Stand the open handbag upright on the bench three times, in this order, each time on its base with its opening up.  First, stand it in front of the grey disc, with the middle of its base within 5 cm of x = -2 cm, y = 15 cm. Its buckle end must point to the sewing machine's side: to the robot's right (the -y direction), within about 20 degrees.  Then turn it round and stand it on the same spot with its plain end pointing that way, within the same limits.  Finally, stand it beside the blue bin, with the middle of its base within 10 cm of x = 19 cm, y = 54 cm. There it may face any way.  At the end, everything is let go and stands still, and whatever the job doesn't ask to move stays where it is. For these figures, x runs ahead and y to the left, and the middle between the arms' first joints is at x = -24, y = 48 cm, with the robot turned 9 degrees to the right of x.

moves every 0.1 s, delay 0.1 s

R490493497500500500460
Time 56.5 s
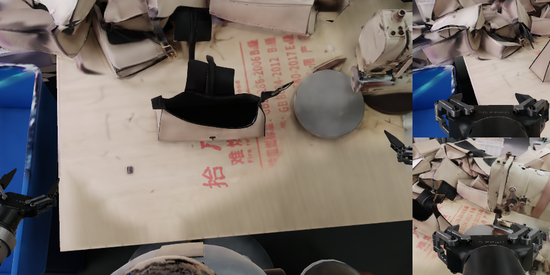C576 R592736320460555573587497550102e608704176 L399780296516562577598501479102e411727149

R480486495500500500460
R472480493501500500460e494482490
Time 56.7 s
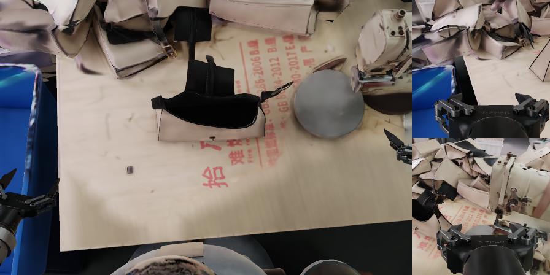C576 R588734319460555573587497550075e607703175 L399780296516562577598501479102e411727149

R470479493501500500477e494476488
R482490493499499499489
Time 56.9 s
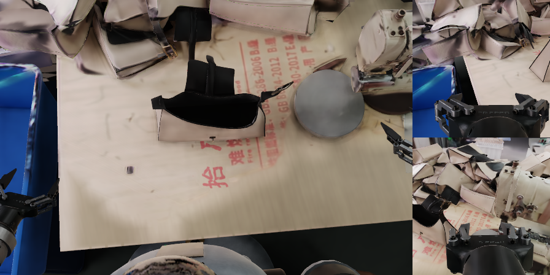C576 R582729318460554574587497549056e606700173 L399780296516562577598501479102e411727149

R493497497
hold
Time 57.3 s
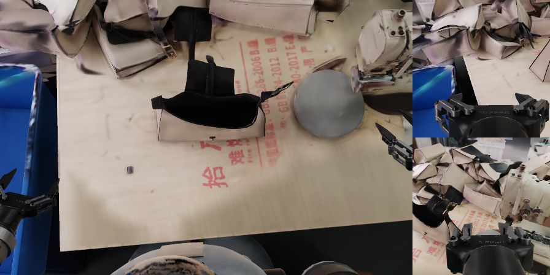C576 R581729317460555573587497550052e606698172 L399780296516562577598501479102e411727149

R498500501e502500502
R492501506500497501500e507501507
R482501512501494502500e514502515
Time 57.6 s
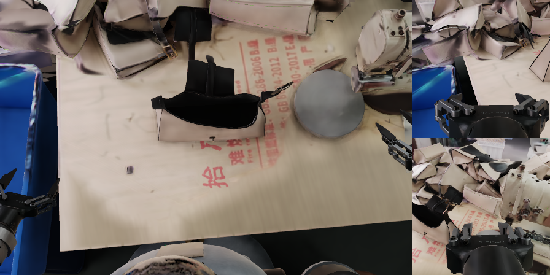C576 R580729318459555573586497550052e607698173 L399780296516562577598501479102e411727149

R473502517501492503500e520503523
R464503521500490504500e525502531
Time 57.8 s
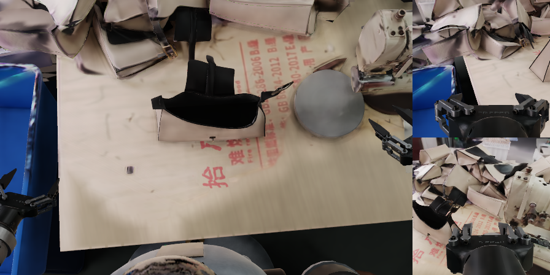C576 R575729321454554571583498555052e611698178 L399780296516562577598501479102e411727149

R455503523500487505500e530502540
R448504524500486505500e531500548
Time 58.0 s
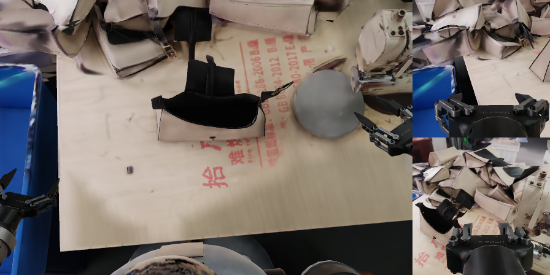C576 R566730325446552566578501562052e617698186 L399780296516562577598501479102e411727149

R442506523499485504500e531498556
R436508519498483503500e530495564
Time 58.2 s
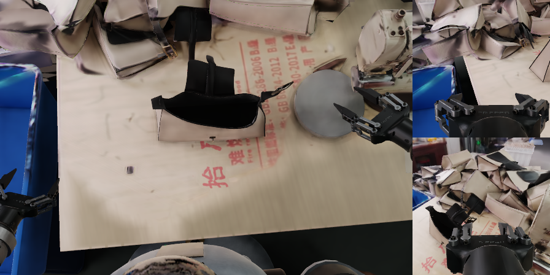C576 R554731330438551560571504570052e623698196 L399780296516562577598501479102e411727149

R432509515497481502500e526491571
R430512511496481500500e521486576
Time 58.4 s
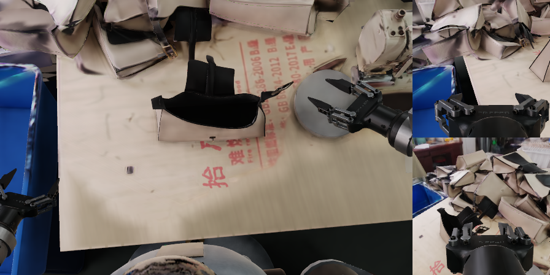C576 R544732332432551553564506576052e627697206 L399780296516562577598501479102e411727149

R430516506496482498500e515481579
R432520500496482496500e507475580
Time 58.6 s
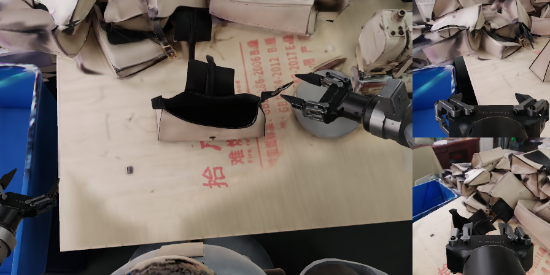C576 R526735333425553540551508585052e632692226 L399780296516562577598501479102e411727149

R436524494495482494500e499471581
R441528490494483492500e490468581
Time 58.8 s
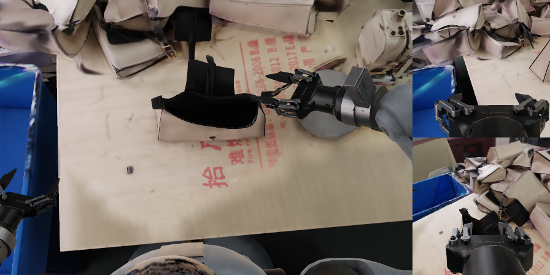C576 R513740332423557528540510591052e632687242 L399780296516562577598501479102e411727149

R450532488495484490500e481461577
R460534487496485488500e474458571
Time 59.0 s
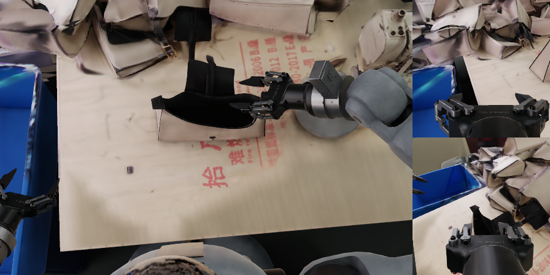C576 R505745329424561520533511594052e630682254 L399780296516562577598501479102e411727149

R469537486497487486500e467458565
R478537488498488484500e461457558
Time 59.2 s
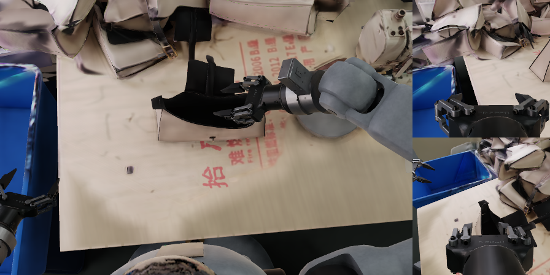C576 R496754325429570509523511597052e622671271 L399780296516562577598501479102e411727149

R487537489499489484500e457458551
R495535494501491484500e455460542
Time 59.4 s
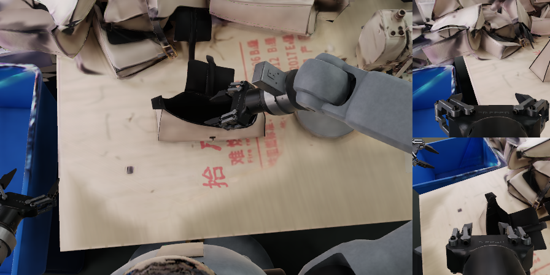C576 R493762322437578503516509598052e614663282 L399780296516562577598501479102e411727149

R502532496501493484500e454463534
R507527499502494485500e456466527
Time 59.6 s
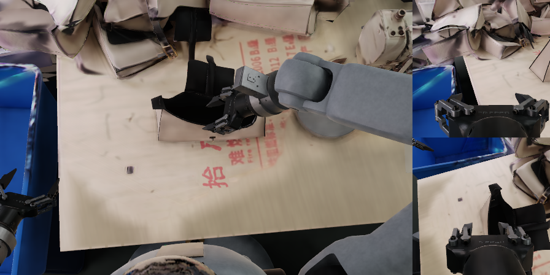C576 R493768321444583501513508599052e607657288 L399780296516562577598501479102e411727149

R510523503503495487500e459470521
R511519504503496488500e463476515
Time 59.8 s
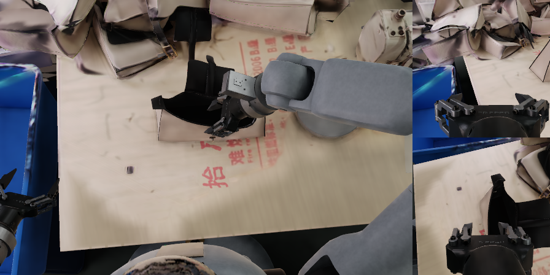C576 R494773321452588500509505599052e598651293 L399780296516562577598501479102e411727149

R511515505502497490500e470481511
R509510505502498493500e477486507
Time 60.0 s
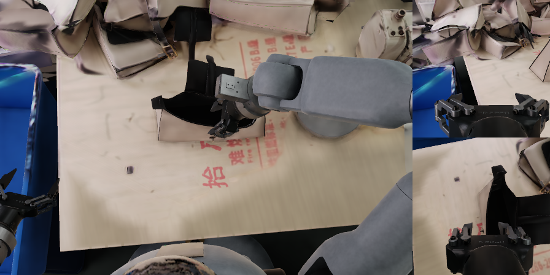C576 R497778321461592500506503600052e590646296 L399780296516562577598501479102e411727149

R506505505502499496500e487491503
R503501502e495496501
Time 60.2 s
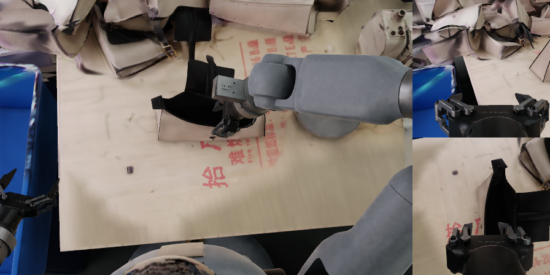C576 R498779322464593501506501600052e587644297 L399780296516562577598501479102e411727149

R501500502
hold
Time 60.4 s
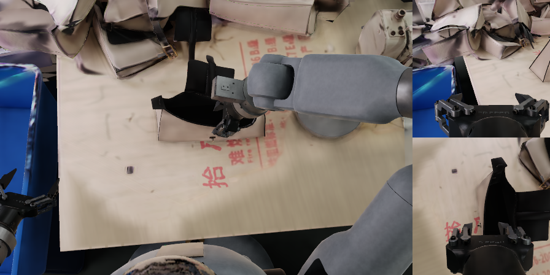C576 R499779322464593501506501600052e586644298 L399780296516562577598501479102e411727149

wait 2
R501512499
R502523498
R503520495
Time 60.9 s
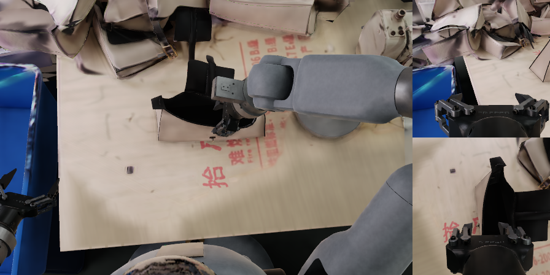C576 R499783323464593502506500600052e586646299 L399780296516562577598501479102e411727149

R502517497e490505509
R500518500e489505510
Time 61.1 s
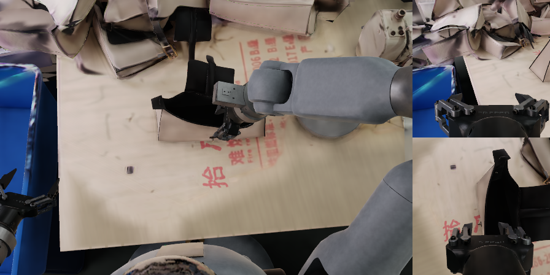C576 R499786322463593502506500600052e584647301 L399780296516562577598501479102e411727149

R502520498
R501516498
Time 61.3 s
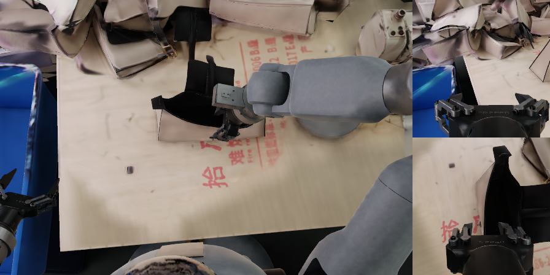C576 R499790322464593501506501600052e583648303 L399780296516562577598501479102e411727149

R501510499
R501509499
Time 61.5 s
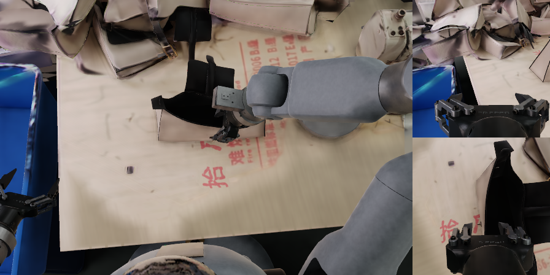C576 R499792322464593501506501600052e582650304 L399780296516562577598501479102e411727149

R500509500
R500508499
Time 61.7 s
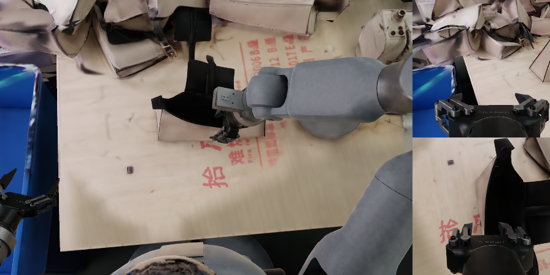C576 R499794322464593501506501600052e582651304 L399780296516562577598501479102e411727149

R500507499
R500506499
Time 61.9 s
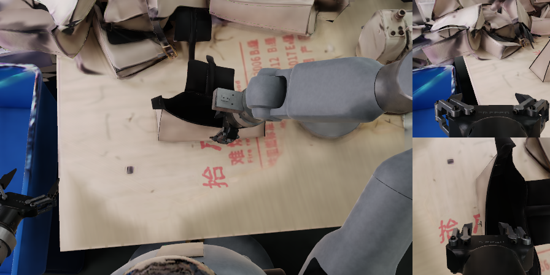C576 R499794322464593501506501600052e582651305 L399780296516562577598501479102e411727149

R501506499
R501506500
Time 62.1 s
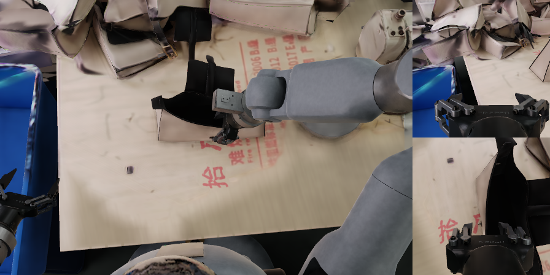C576 R499796322464593501506501600052e581652305 L399780296516562577598501479102e411727149

R501506500
R500503499
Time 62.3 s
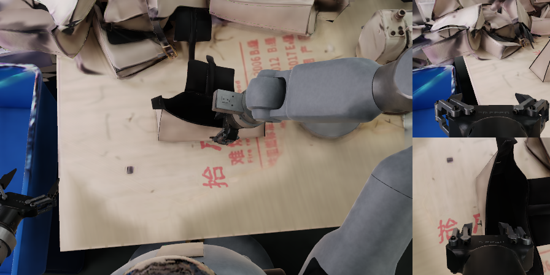C576 R499796322464593501506501600052e581653306 L399780296516562577598501479102e411727149

hold
hold
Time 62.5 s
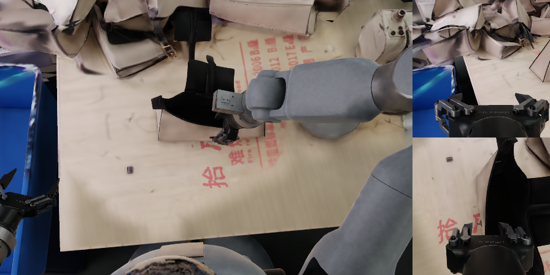C576 R499797322464593501506501600052e581653306 L399780296516562577598501479102e411727149

hold
R500501499499499500460
R500501499499499500460
